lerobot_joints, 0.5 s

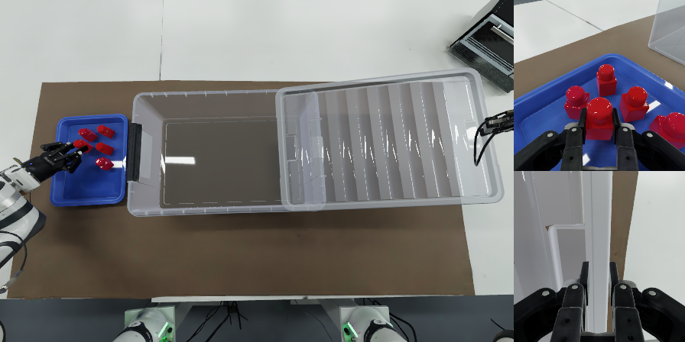R joints -15 19 -3 -79 -6 101 -18, 640 -630 259, 0 -12 -99, 4 -99 12, 21. L joints 27 26 0 -111 -83 126 128, 661 623 53, 69 -52 -51, -60 -80 1, 32. Camera 427 10 879, 17 -1 -99, -1 -100 1
{"right_j1.pos": -15.3, "right_j2.pos": 19.1, "right_j3.pos": -3.4, "right_j4.pos": -78.8, "right_j5.pos": -6.0, "right_j6.pos": 101.0, "right_j7.pos": -17.8, "right_grip.pos": 23, "left_j1.pos": 27.3, "left_j2.pos": 26.0, "left_j3.pos": 0.2, "left_j4.pos": -110.5, "left_j5.pos": -82.9, "left_j6.pos": 126.1, "left_j7.pos": 128.4, "left_grip.pos": 36}

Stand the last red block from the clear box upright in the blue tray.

{"right_j1.pos": -13.5, "right_j2.pos": 17.1, "right_j3.pos": -2.2, "right_j4.pos": -81.5, "right_j5.pos": -6.6, "right_j6.pos": 101.3, "right_j7.pos": -14.7, "right_grip.pos": 0, "left_j1.pos": 27.5, "left_j2.pos": 27.3, "left_j3.pos": -0.2, "left_j4.pos": -111.2, "left_j5.pos": -85.5, "left_j6.pos": 126.8, "left_j7.pos": 131.5, "left_grip.pos": 0}
